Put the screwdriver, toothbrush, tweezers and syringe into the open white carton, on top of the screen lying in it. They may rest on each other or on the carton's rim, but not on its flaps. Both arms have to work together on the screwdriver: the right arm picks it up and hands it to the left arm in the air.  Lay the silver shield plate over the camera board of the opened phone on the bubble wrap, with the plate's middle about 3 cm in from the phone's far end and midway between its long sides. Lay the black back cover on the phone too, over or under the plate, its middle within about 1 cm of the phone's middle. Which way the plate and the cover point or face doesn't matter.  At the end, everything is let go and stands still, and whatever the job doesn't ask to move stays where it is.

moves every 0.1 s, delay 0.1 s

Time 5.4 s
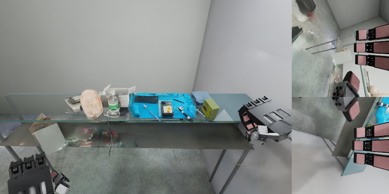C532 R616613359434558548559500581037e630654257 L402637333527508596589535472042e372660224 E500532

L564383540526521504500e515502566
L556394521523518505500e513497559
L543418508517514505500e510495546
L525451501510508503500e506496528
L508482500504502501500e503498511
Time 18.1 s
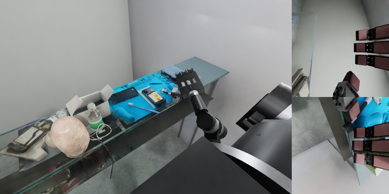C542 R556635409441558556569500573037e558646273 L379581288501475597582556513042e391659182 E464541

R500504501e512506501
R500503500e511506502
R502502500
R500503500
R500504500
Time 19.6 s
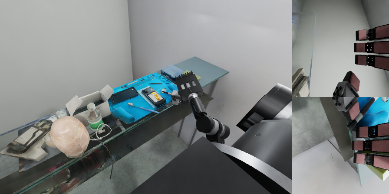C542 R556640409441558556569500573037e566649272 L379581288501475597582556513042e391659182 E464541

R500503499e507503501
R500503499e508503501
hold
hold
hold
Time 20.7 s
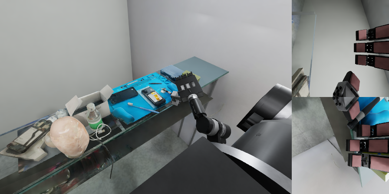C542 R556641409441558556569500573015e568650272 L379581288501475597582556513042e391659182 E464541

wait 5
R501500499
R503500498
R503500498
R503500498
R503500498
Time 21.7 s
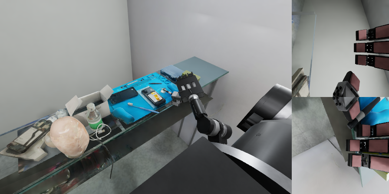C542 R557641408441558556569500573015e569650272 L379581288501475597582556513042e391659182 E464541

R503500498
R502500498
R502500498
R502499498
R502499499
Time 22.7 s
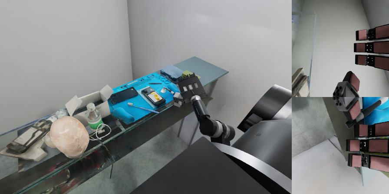C542 R559641406441558556569500573015e571650270 L379581288501475597582556513042e391659182 E464541

R502500498e507502501
R502500498e508502501
hold
hold
hold
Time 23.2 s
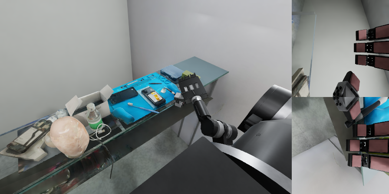C542 R560641406441558556569500573015e573650270 L379581288501475597582556513042e391659182 E464541

hold
R500500500500500500520
R500500500500500500520
R500500500500500500506
hold
hold
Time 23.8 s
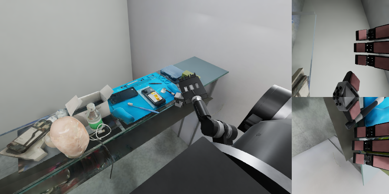C542 R560641406441558556569500573035e573650269 L379581288501475597582556513042e391659182 E464541

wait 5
R500500499502501498500
R500501499504503497500
R500503498505503497500
R500503497505502497500
R500502498503501498500
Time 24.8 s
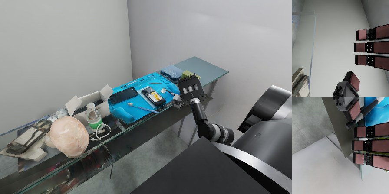C542 R560641405445556562571492570035e573649265 L379581288501475597582556513042e391659182 E464541

R500502498503502498500
R500502498504503497500
R500503498504502496500
R500502498505502496500
R500502498503502498500
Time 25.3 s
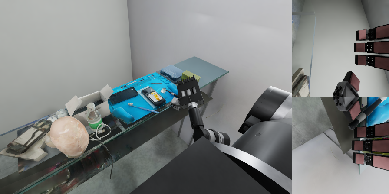C542 R560641404451554568573483566035e574647261 L379581288501475597582556513042e391659182 E464541

R499502499
hold
hold
hold
R500500500500500500480
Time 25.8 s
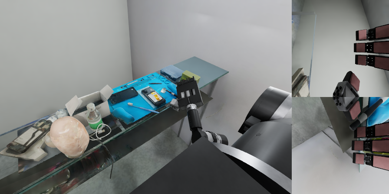C542 R560642404453554570574481565035e573646260 L379581288501475597582556513042e391659182 E464541

R500500500500500500480
hold
hold
hold
hold
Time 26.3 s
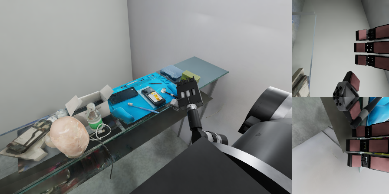C542 R560642404453554570574481565015e573646260 L379581288501475597582556513042e391659182 E464541

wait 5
R500494501
R500488501
R499485501
R499491501
R497493503
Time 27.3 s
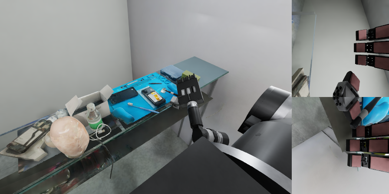C542 R560638404453554570574481565015e571646261 L379581288501475597582556513042e391659182 E464541

R494491505
R492489507
R493489507
R493489506
R494491505
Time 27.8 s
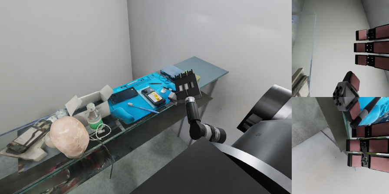C542 R557633407453554570574481565015e566647265 L379581288501475597582556513042e391659182 E464541

R497496502
hold
hold
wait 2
R496497501501499501500e501501502
R483489502504497505500e499502504
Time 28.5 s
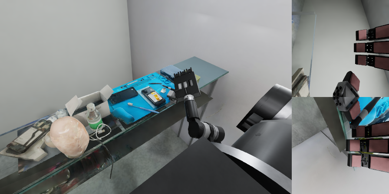C542 R555631408452554570574481565015e564647267 L379581288501475597582556513042e391659182 E464541

R466477504507494509500e495501506
R451465503510492514500e491501509
R440454500512490519500e488501511
R433445495513489522500e486501513
R430437489514488525500e485500515
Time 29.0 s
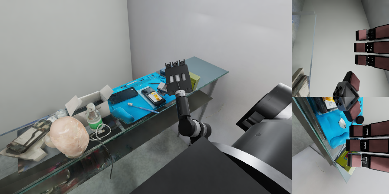C542 R531613409432526569568487572015e560647271 L379581288501475597582556513042e391659182 E464541

R429433482514486529500e484500517
R434431475513486530500e483500519
R440433468511487531500e483499521
R444438464509486531500e482498522
R449446462506485530500e481497523
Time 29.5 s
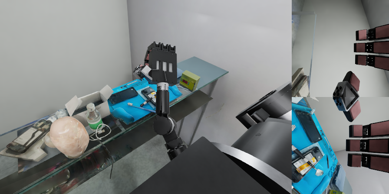C541 R496577397419467549552502586015e552647281 L379581288501475597582556513042e391659182 E464541

R454456462503486528500e481496523
R457467464501487525500e481495524
R460477466499488521500e482494524
R462487469497489518500e483493524
R464496473496491514500e484492524
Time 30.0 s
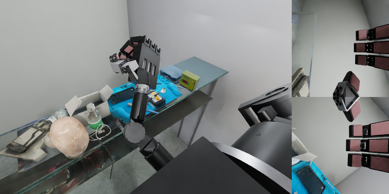C541 R473560378435430531525519595015e543645294 L379581288501475597582556513042e391659182 E464541

R468503478495493511500e485492523
R472508482495495508500e486492521
R476511486496497505500e488492519
R481512490496498503500e489492517
R485511494497499502500e491493515
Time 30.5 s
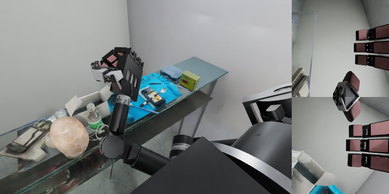C541 R458564369445423532511531594014e536641305 L379581288501475597582556513042e391659181 E464541

R489510496498500502500e492493512
R493508498498501501500e494495509
R496504499e496497505
Re499499502
hold
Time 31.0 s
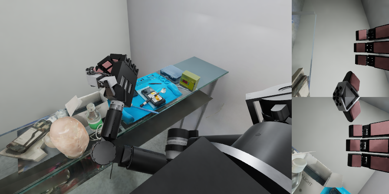C541 R454568368447423535511535593014e533638310 L379581288501475597582556513042e391659182 E464541

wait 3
L500500503500501499500e500500503
L501501512501504497500e498498509
L502500523502507494500e497497518
L504499534502510492500e496494527
L507498543502514490500e494492533
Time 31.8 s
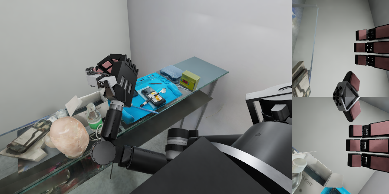C541 R454568368447423535511535593014e533638310 L379582295507473596586550507042e391657188 E464541

L511495550503517487500e493488539
L516491555503519486500e493484545
L522487559504520485500e493480548
L528482561504522484500e494475551
L534478560503524484500e494471551
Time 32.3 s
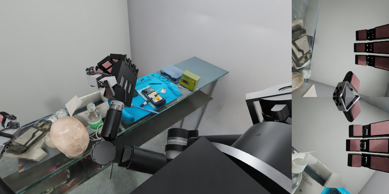C541 R454568368447423535511535593014e533638310 L388578325532463587594525477042e388649210 E464541

L539474557503524483500e496467550
L545471553502524483500e498463549
L549469548502523484500e500461546
L551467541501522484500e502459542
L552467535500522485500e503459537
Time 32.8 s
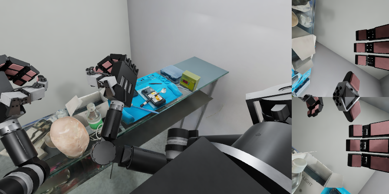C541 R454568368447423535511535593014e533638310 L412565353552446566578497437042e387631235 E464541

L550469527500520486500e504461532
L548472522499518488500e506462528
L544475517499515490500e506466523
L538478512498513491500e507470519
L532483508498511493500e506476514
